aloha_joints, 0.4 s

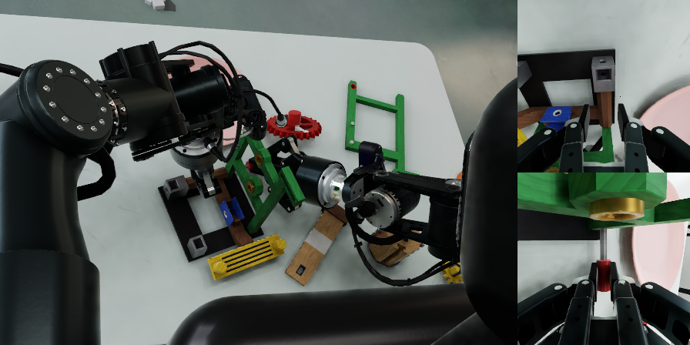R joints 48 -25 4 77 -3 -14 -4, 428 -94 28, 58 46 -68, 68 19 71, 15. L joints -84 -1 22 -54 102 -38 -23, 400 16 56, 9 -22 -97, 97 24 4, 36. Camera 3 203 857, 42 -30 -85, -15 -95 27
[-1.462, -0.020, 0.382, -0.944, 1.776, -0.655, -0.406, 0.42, 0.831, -0.437, 0.076, 1.347, -0.045, -0.243, -0.063, 0.17]

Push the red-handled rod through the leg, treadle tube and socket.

[-1.438, 0.174, 0.369, -1.114, 1.791, -0.512, -0.375, 0.55, 0.831, -0.437, 0.076, 1.348, -0.044, -0.243, -0.064, 0.00]
